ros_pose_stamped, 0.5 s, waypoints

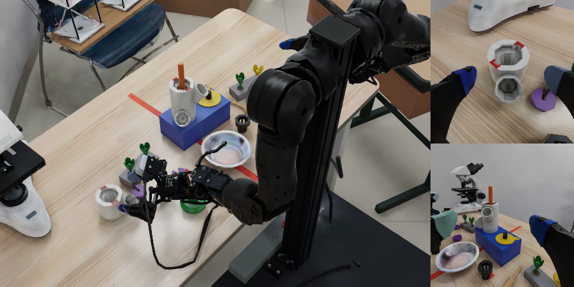R 230 -197 229, 69 69 24, 71 -71 1, 90. L 304 293 82, 77 53 -34, 56 -83 -1, 84. Camera -372 735 1126, 45 -50 -74, -74 -67 0
right_pose: {position: {x: 0.2300, y: -0.1970, z: 0.2288}, orientation: {x: -0.570, y: -0.238, z: -0.727, w: 0.299}}
right_gripper: {position: 0.0896}
left_pose: {position: {x: 0.3044, y: 0.2929, z: 0.0821}, orientation: {x: -0.784, y: -0.240, z: -0.546, w: 0.172}}
left_gripper: {position: 0.0837}

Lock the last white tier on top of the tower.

right_pose: {position: {x: 0.2299, y: -0.1969, z: 0.2287}, orientation: {x: -0.570, y: -0.238, z: -0.727, w: 0.299}}
right_gripper: {position: 0.0900}
left_pose: {position: {x: 0.3347, y: 0.3166, z: 0.0565}, orientation: {x: -0.784, y: -0.246, z: -0.545, w: 0.169}}
left_gripper: {position: 0.0832}
